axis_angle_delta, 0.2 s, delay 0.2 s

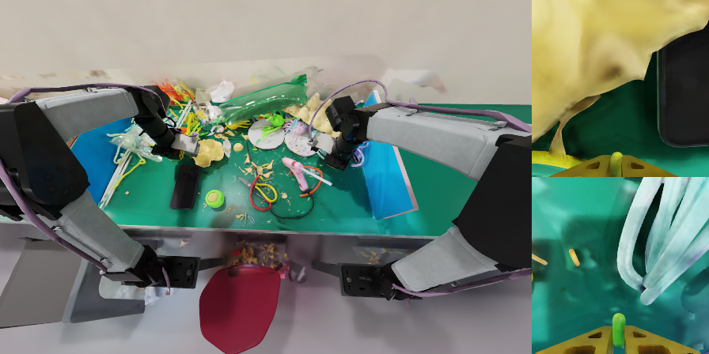R 357 -220 39, 17 -11 -98, 83 -52 20, 5. L 370 332 36, -1 0 -100, -100 6 1, 4. Camera 57 -3 550, 42 3 -91, 4 -100 -2

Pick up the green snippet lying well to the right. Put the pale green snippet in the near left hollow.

right position: -0.3 0.0 -0.1; rotation: -0.60 0.49 -0.63 0.2; gripper: 0.0
left position: -0.1 0.1 0.0; rotation: 0.95 0.07 0.29 0.2; gripper: 0.0
